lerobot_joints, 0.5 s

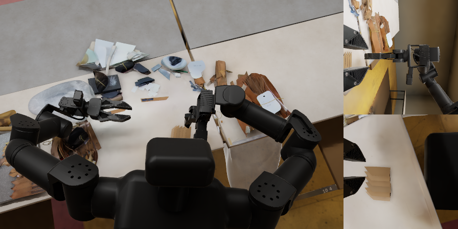R joints -59 -40 78 -103 31 -28 79, 352 -56 83, -1 10 -100, -1 100 10, 29. L joints -58 61 -114 -72 85 -57 -73, 346 201 182, -1 -100 0, -100 1 2, 33. Camera -45 8 1295, 34 2 -94, 10 -99 2
{"right_j1.pos": -58.8, "right_j2.pos": -39.9, "right_j3.pos": 77.7, "right_j4.pos": -103.2, "right_j5.pos": 30.6, "right_j6.pos": -27.9, "right_j7.pos": 79.1, "right_grip.pos": 26, "left_j1.pos": -57.7, "left_j2.pos": 61.0, "left_j3.pos": -113.7, "left_j4.pos": -72.0, "left_j5.pos": 85.1, "left_j6.pos": -57.5, "left_j7.pos": -72.8, "left_grip.pos": 30}

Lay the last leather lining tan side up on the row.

{"right_j1.pos": -60.2, "right_j2.pos": -40.2, "right_j3.pos": 77.1, "right_j4.pos": -102.7, "right_j5.pos": 29.0, "right_j6.pos": -28.9, "right_j7.pos": 79.9, "right_grip.pos": 27, "left_j1.pos": -57.7, "left_j2.pos": 61.0, "left_j3.pos": -113.7, "left_j4.pos": -72.0, "left_j5.pos": 85.1, "left_j6.pos": -57.5, "left_j7.pos": -72.8, "left_grip.pos": 31}
